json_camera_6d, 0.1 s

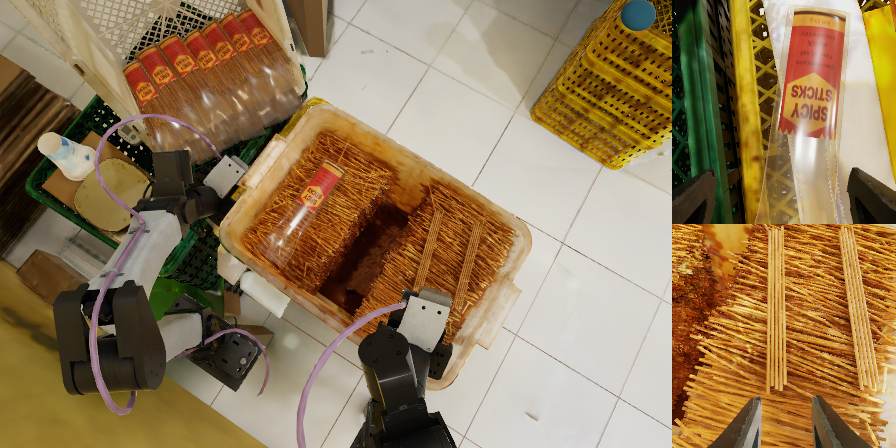R 124 129 650, 30 -53 79, 95 28 -17, 26. L -210 -64 906, 38 -21 90, 76 62 -18, 68. Camera 925, -1 -24 -97
{"right": {"position": [0.124, 0.129, 0.650], "rotation": [0.128, -0.801, -0.586, 0.946, 0.275, -0.170], "gripper": 0.026}, "left": {"position": [-0.210, -0.064, 0.906], "rotation": [0.520, -0.757, -0.395, 0.763, 0.620, -0.183], "gripper": 0.068}}

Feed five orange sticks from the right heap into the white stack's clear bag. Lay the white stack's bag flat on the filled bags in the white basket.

{"right": {"position": [0.124, 0.129, 0.650], "rotation": [0.129, -0.801, -0.584, 0.947, 0.275, -0.168], "gripper": 0.025}, "left": {"position": [-0.198, -0.082, 0.898], "rotation": [0.555, -0.713, -0.428, 0.728, 0.666, -0.165], "gripper": 0.066}}
